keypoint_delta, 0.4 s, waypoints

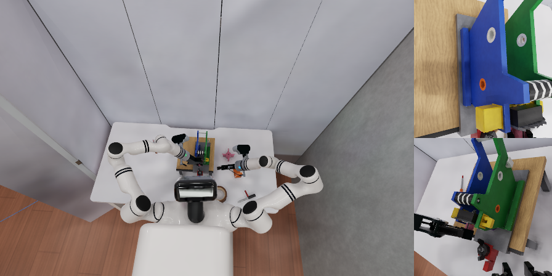R 85 1216 476, -62 75 21, 78 56 29, 22. L -39 1232 506, 52 86 2, 85 -51 -7, 16. Camera 1465, 0 88 48, 100 0 0

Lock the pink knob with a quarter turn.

R500500500504503501497498499 L487508501515485498529485497
